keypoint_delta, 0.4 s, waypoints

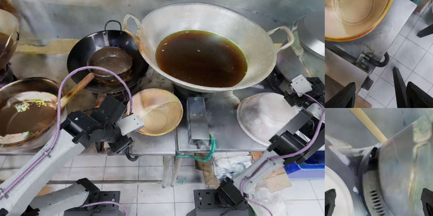R 629 631 560, 10 35 93, 66 -72 20, 90. L -118 633 298, 27 91 31, 56 11 -82, 54. Camera 856, 2 83 56, 100 -3 0

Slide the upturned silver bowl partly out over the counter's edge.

R494512559438514460497613473 L500500500503500497498499504
